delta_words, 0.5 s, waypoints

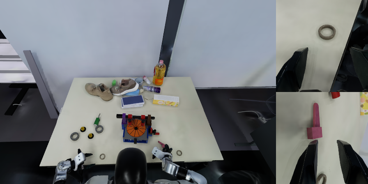R 214 947 341, 11 59 80, 34 -78 52, 25. L -254 950 259, 77 49 40, 45 1 -89, 59. Camera 987, 2 75 66, 100 -3 0

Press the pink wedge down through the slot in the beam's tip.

R right 6 up 4 near 3 tipnear 12 ccw 3 tipleft 14 open 11 L right 1 tipaway 0 close 1
